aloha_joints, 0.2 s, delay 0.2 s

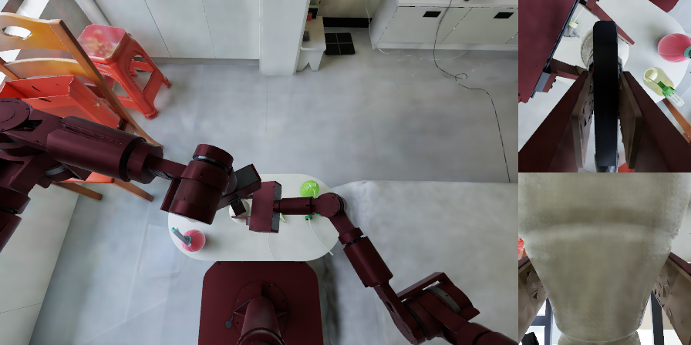R joints 130 -95 -114 -67 58 62 103, 397 71 310, 8 84 -54, -99 11 1, 54. L joints -13 94 11 -100 -78 82 47, 400 71 409, 1 0 -100, -46 89 0, 13. Base. Head 0 70. Camera 271 1 977, 34 0 -94, 0 -100 0
[-0.226, 1.644, 0.198, -1.743, -1.360, 1.425, 0.815, 0.17, 2.264, -1.667, -1.989, -1.162, 1.012, 1.077, 1.789, 0.74, 0.000, 0.000, 0.000, 0.000, 1.222]

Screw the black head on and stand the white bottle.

[-0.232, 1.643, 0.204, -1.741, -1.363, 1.415, 0.898, 0.00, 2.269, -1.672, -1.986, -1.164, 1.011, 1.076, 1.788, 0.21, 0.000, 0.000, 0.000, 0.000, 1.221]
